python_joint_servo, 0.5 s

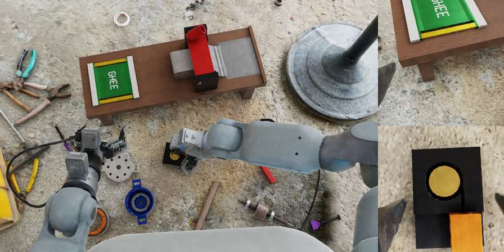R joints -15 64 -73 76 41 -30 -9, 369 19 38, 10 39 -92, 98 -22 2, 87. L joints 93 -71 -26 -114 -17 28 -5, 414 221 221, 80 -9 -60, -12 -99 0, 101. Camera 104 7 1197, 29 -2 -96, -5 -100 0
right.servo_j([-0.260, 1.109, -1.271, 1.335, 0.716, -0.515, -0.163])
right.gripper.move(0.087)
left.servo_j([1.619, -1.237, -0.455, -1.995, -0.299, 0.482, -0.095])
left.gripper.move(0.101)

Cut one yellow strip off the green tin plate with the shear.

right.servo_j([-0.233, 1.056, -1.266, 1.445, 0.728, -0.577, -0.154])
right.gripper.move(0.088)
